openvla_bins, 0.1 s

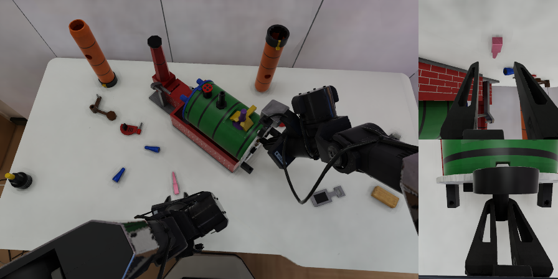R 143 10 640, -41 2 91, 66 -68 31, 15. L -80 146 676, -12 -21 97, -97 21 -7, 36. Camera 729, 0 -39 -92

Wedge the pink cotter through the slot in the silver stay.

128 128 128 128 128 128 0 128 128 128 128 128 128 97
